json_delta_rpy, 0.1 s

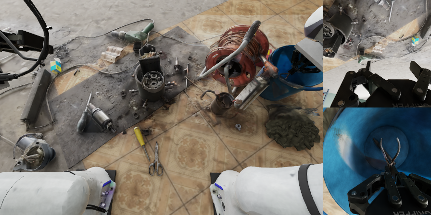R 500 -592 126, 0 0 -100, 86 50 0, 10. L 350 339 403, 50 -2 -86, 1 100 -2, 88. Camera 67 -5 705, 38 2 -92, 2 -100 -1

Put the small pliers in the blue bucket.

{"right": {"grip": 0.00}}
